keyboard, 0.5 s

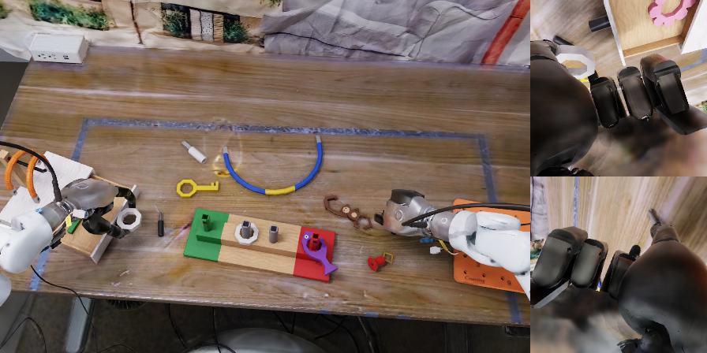R 305 1051 520, 23 87 44, 88 0 -47, 27, tips 0 -143 243, -1 -180 243, 9 -146 145, 33 -145 138, 48 -147 128. L -299 1014 498, 26 96 -1, 7 -1 100, 48, tips -41 141 234, -40 201 233, -13 155 133, 7 158 128, 24 168 121. Camera 1105, 0 86 52, 100 0 0

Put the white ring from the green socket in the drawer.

R> z2 L> a55 f18 s1 q2 x48
